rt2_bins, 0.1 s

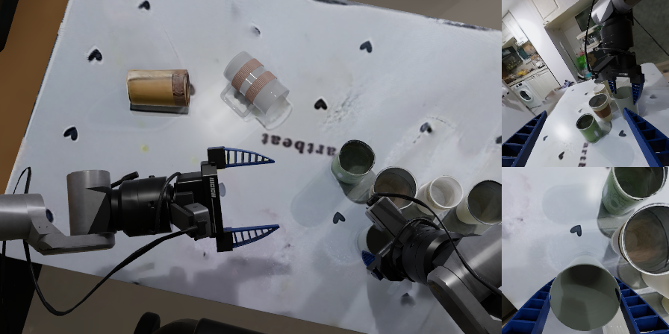R 296 -219 92, 18 24 -95, 80 -60 0, 72. L 311 6 248, 32 -95 -4, -87 -27 -41, 102. Camera 174 3 1061, 21 5 -98, 21 -98 0

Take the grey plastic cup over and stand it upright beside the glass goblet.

0 128 128 127 128 128 128 112 128 128 128 128 128 128 1
